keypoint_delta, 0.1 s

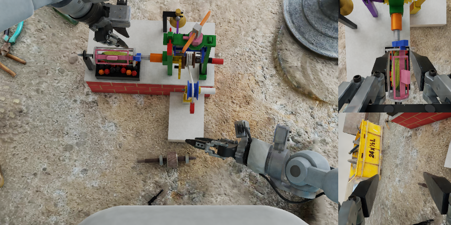R 65 997 191, -86 40 31, 48 84 24, 59. L -109 878 422, 40 92 0, -4 2 -100, 27. Camera 1201, 0 97 26, 100 0 0

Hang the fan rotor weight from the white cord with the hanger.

R478497486502517504516523484 L500500500500500496500500505
